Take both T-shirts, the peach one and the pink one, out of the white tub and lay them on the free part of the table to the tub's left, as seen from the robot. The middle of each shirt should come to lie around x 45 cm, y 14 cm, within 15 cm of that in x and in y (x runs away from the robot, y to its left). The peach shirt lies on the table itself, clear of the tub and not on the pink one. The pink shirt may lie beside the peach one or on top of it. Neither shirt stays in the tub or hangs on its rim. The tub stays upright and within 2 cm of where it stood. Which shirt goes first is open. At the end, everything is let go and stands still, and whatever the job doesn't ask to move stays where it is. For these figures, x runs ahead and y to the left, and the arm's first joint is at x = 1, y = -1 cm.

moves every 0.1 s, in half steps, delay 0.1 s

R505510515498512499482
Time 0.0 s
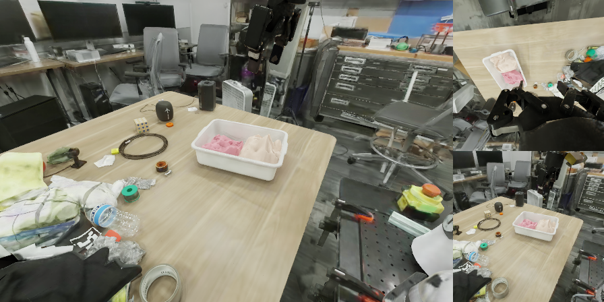C535 R518528361486598512439501420088e634447299

R512522528496524500482
R519538551494534499485
R527550569494540499495
R520544560496532500500
R521548563498530499500
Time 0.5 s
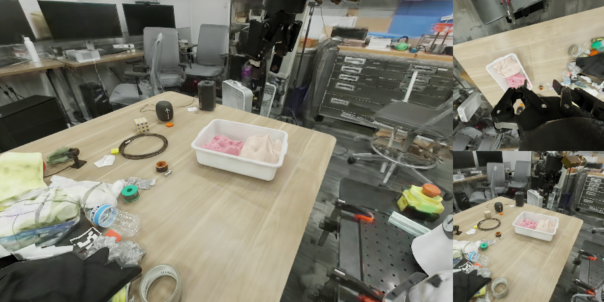C535 R521533367489599510428499430070e631447301

R522550566498528499500
R527554573500530500500
R529558582500530500500
R532560584500532500500
R532560584498532499500
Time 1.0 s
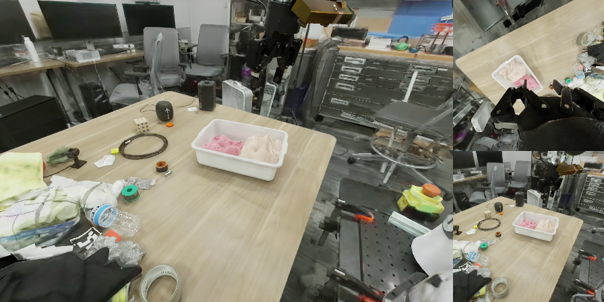C535 R525542379491599509417497444070e626446305

R523546564501524498500
R523546564501524498500
R522546569501524498500
R525550577501528498500
R521538568501522498500
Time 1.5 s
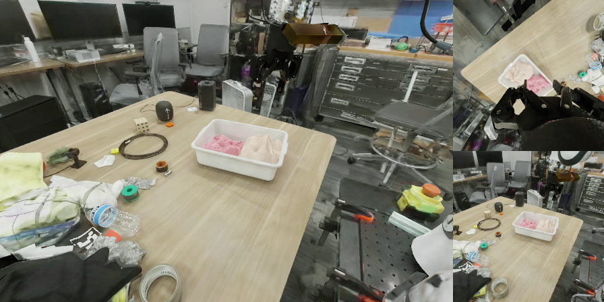C535 R531552390493599508409497458070e620447311

R519540571501524498500
R518542576499526497500
R522548582499528497500
R517540570499522497500
R517546570499524497500
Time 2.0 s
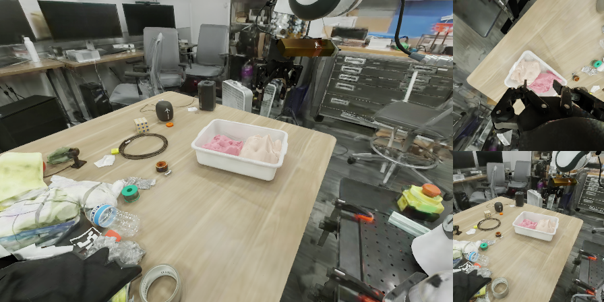C535 R535560401495600507404497472070e615448318

R518550573498526499500
R519556578498530499500
R516544565500524500500
R513552561500524500500
R511558560497526501500
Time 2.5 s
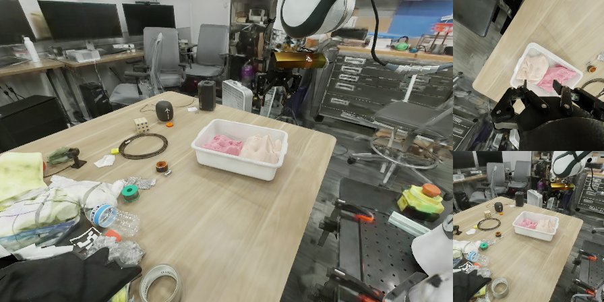C535 R540570413497600506401498486070e608450326

R512568563497530501500
R508556553497524501500
R507564548497526501500
R504568541497528501500
R503568539497528501500
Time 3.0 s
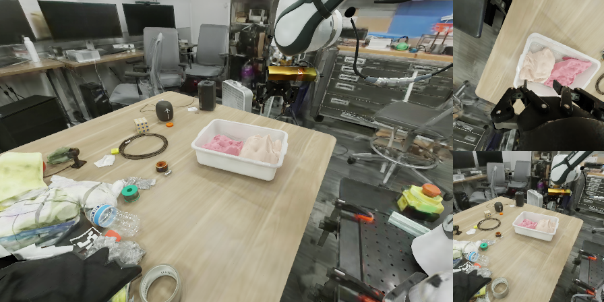C535 R543581421499600504400499501070e603455334

R501552533497522501500
R500546528497522501500
R499540522499524502500
R498536520499524502500
R498532515499520502500
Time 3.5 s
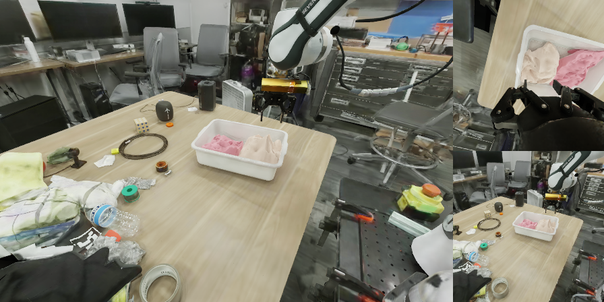C535 R544591424500600502401500514070e598459341

R498528515499518502500
R499518513499514502500
R497516512499516502500
R498514511499518502500
R498518511499520502500
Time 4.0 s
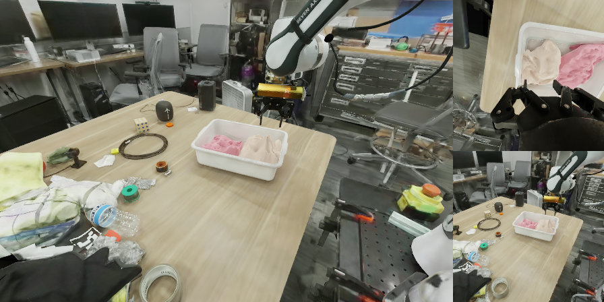C535 R544595425501600501403501523070e596461343

R499520509499522502500
R498516508499518502500
R498512508499512502500
R497506510501508503500
R497502510502506501500
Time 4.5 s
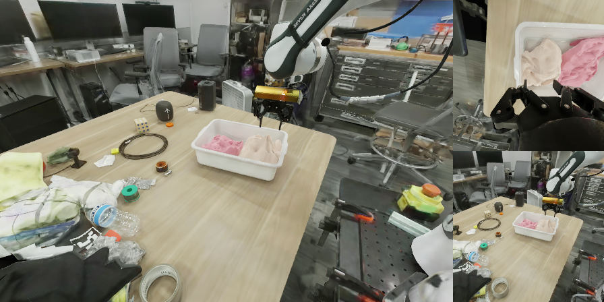C535 R544598425501600499405501531070e594462345

R498500508502506501500
R498500508
R499500506
R499500506
R499502506
R499502506
R499502506
R499500506
R499500506
R497500505
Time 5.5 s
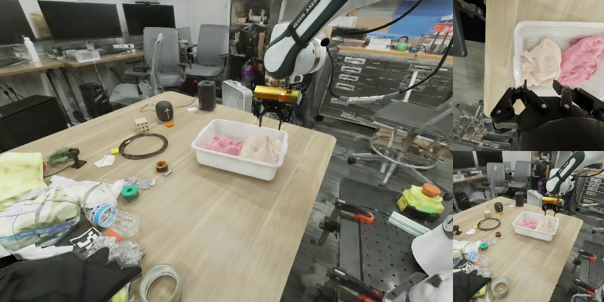C535 R544598426501600500405501532070e594463345

R498502503
R498502503
hold
hold
hold
hold
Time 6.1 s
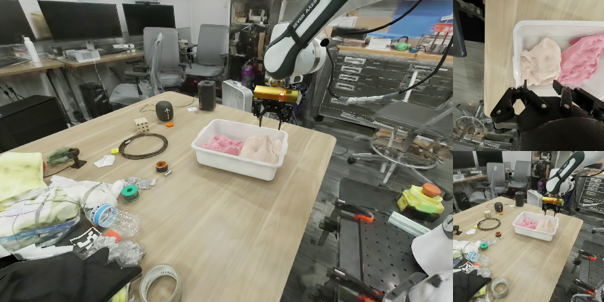C535 R544598426500600500406500533070e594463345

hold
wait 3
R497516501
R497530501
R497530501
R496534500
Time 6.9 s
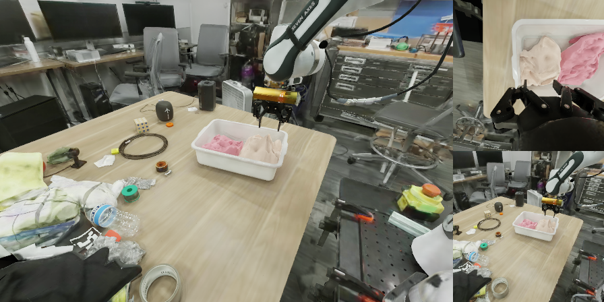C535 R544600426500600500406500534070e593464346

R495534501
R495530501
R495528501
R493522500
R493518500
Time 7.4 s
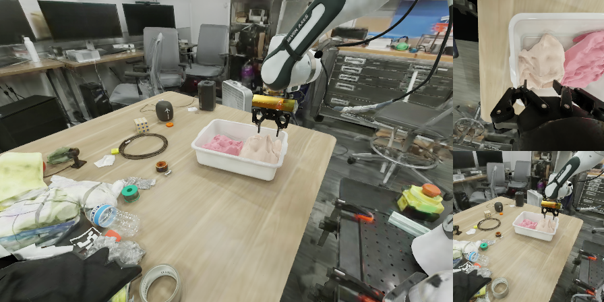C535 R544606426501600500406500534070e591466348

R494518499
R494518499
R494516499
R494512499
R495508497
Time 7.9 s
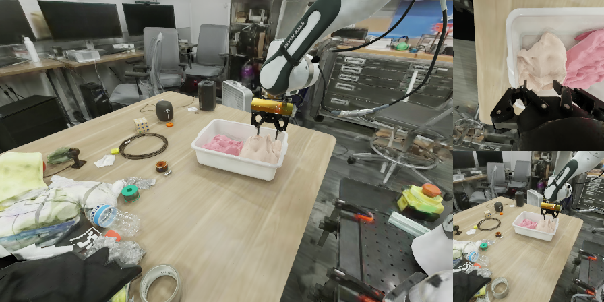C535 R543609427501600501406500534070e589468349

R496506495
R496504495
R496504495
R496504495
R496504495
R496502495
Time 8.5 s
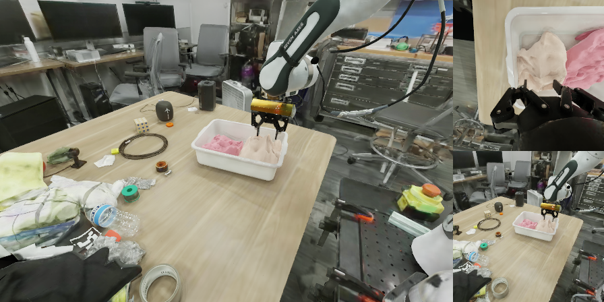C535 R543609427501600501406500534070e589469350

R496502495
R498502496
hold
hold
hold
hold
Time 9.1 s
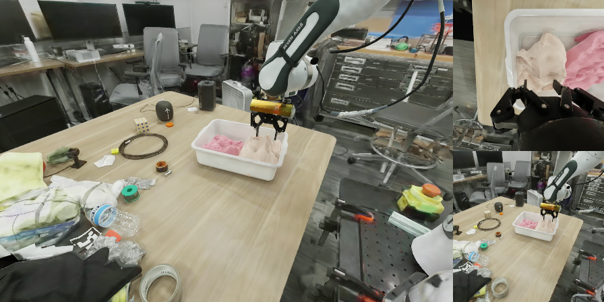C535 R542610426500600500406500534070e589469350

hold
hold
hold
hold
hold
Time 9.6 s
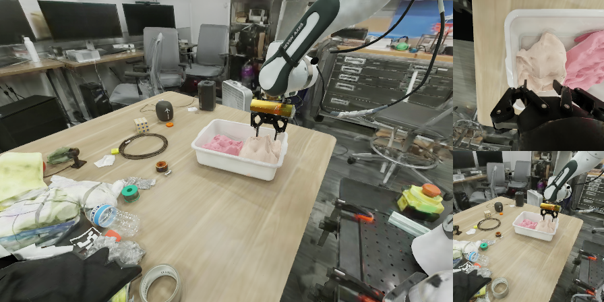C535 R542610426500600500406500534070e589469350

R503500499500500500460
R503500499500500500460
R503500499500500500460
R506502497498500499460
R511506493498502499460
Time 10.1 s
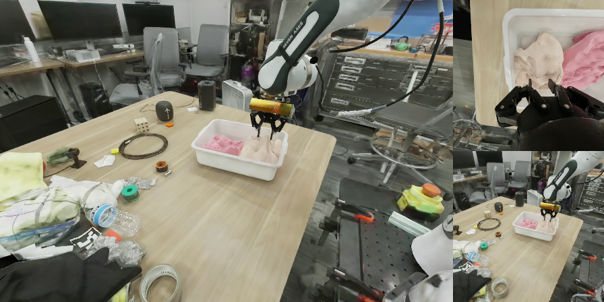C535 R541609427499600501406499533044e589469350

R511506493497502498461
R508508491497502498469
R508506491497500498470
R508506491497500498470
R506506490
R506506490
R506506490
R506506490
R503490488
R498474483
R494448478
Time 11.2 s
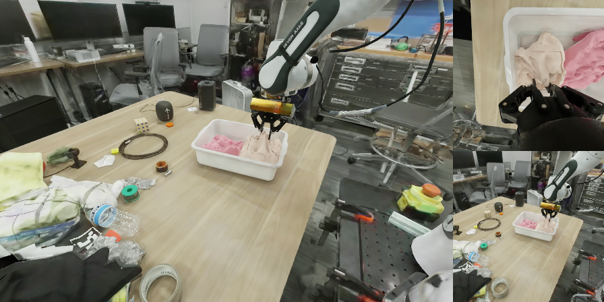C535 R542609428499600501406499533030e590468350

R487422474
R483386474
R480358475
R487336479
R496326484504504498490
